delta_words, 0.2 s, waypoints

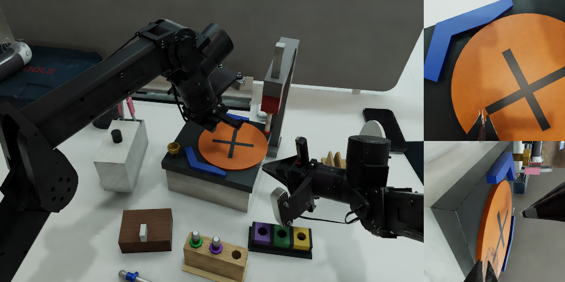R 112 487 425, -78 31 54, -25 -95 18, 0. L 0 463 516, 23 93 28, 77 1 -64, 0. Camera 606, 0 70 72, 100 0 0

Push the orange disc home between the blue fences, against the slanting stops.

R left 2 away 2 cw 1 L right 0
